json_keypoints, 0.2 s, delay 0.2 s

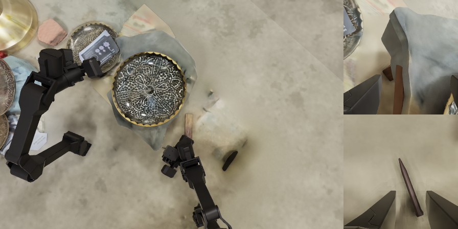R 174 -64 28, 13 57 -81, 99 -7 11, 22. L 299 316 332, 77 -7 -63, 36 -78 52, 52. Camera 113 -98 1113, 19 10 -98, 46 -89 0
{"right": {"points": [158.7, -131.9, 126.1, 153.5, -62.5, 26.2, 195.3, -65.5, 30.8]}, "left": {"points": [206.0, 324.2, 408.0, 311.5, 288.2, 350.8, 285.8, 344.1, 313.5]}}

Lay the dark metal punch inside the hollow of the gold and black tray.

{"right": {"points": [160.4, -127.3, 119.5, 154.6, -57.6, 19.6, 197.7, -60.8, 24.4]}, "left": {"points": [206.1, 324.0, 407.8, 311.7, 287.5, 350.8, 285.7, 344.2, 313.0]}}
